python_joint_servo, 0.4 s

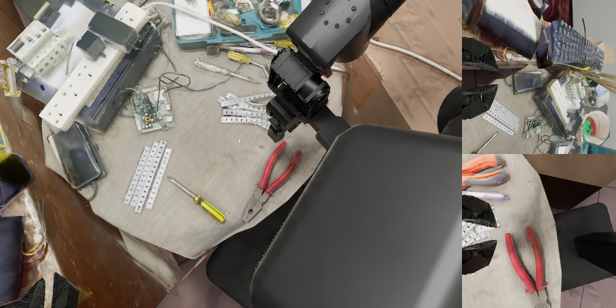R joints -110 -71 143 -147 22 2 64, 188 -205 69, -11 2 -99, 26 97 -1, 22. L joints -85 121 -87 -151 88 33 1, 347 279 242, 67 -38 -64, -50 -87 0, 22. Camera 172 29 779, 12 -16 -98, -81 -59 0
right.servo_j([-1.926, -1.231, 2.489, -2.560, 0.391, 0.039, 1.124])
right.gripper.move(0.022)
left.servo_j([-1.479, 2.107, -1.519, -2.636, 1.533, 0.571, 0.020])
left.gripper.move(0.022)

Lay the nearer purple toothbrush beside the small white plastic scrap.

right.servo_j([-2.032, -1.750, 2.543, -2.483, 0.494, -0.380, 1.285])
